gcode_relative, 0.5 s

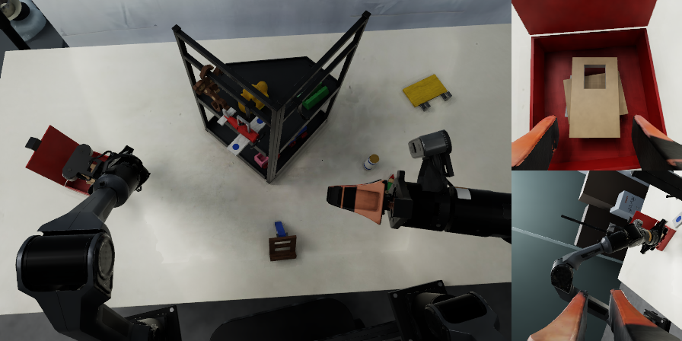R 185 -56 405, 25 95 -17, 28 -24 -93, 21. L 359 404 34, 27 49 -83, 88 -48 0, 61. Camera 73 59 874, 31 -2 -95, -8 -100 -1

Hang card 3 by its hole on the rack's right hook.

T1 G91 G1 X0.0 Y0.0 Z0.0 A0.0 B0.0 C0.0 S21.1
T2 G91 G1 X-1.3 Y-0.4 Z-0.5 A0.0 B0.2 C-0.4 S58.8
